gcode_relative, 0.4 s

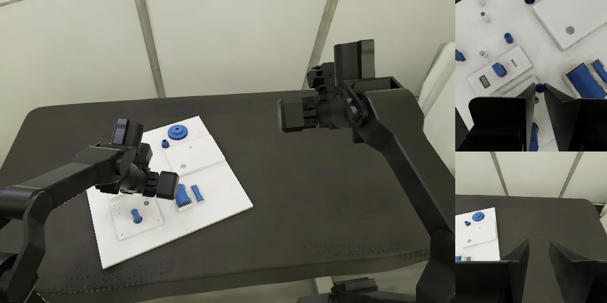R 347 -253 271, 76 -1 -65, -1 -100 0, 24. L 365 131 60, 41 -14 -90, -31 -95 0, 10. Camera -119 0 707, 66 -10 -75, -15 -99 0

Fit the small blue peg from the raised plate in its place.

T2 G91 G1 X-17.0 Y8.7 Z-4.7 A0.0 B0.0 C0.9 S5.8
